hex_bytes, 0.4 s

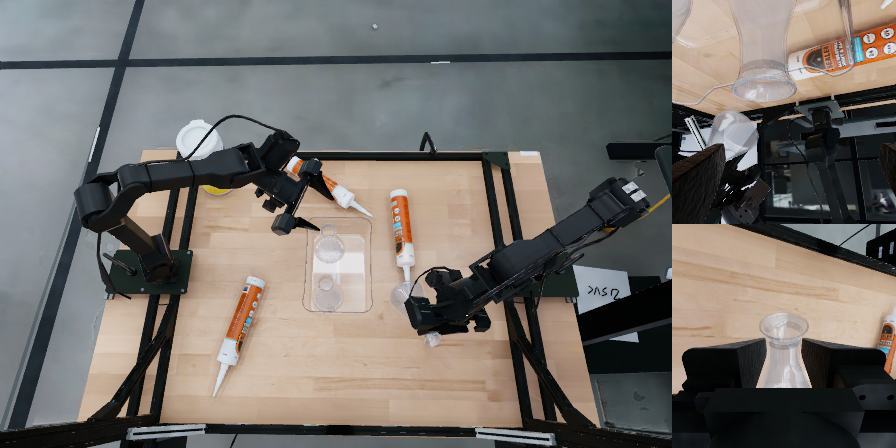R 182 850 115, -43 84 -34, -88 -47 -3, 32. L -42 832 384, 77 58 -29, 38 -5 92, 79. Camera 1029, -1 92 39, 100 1 0

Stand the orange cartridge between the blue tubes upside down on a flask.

76AA0071A64B95EAE1FFF914A3B7B985D97E85B01A
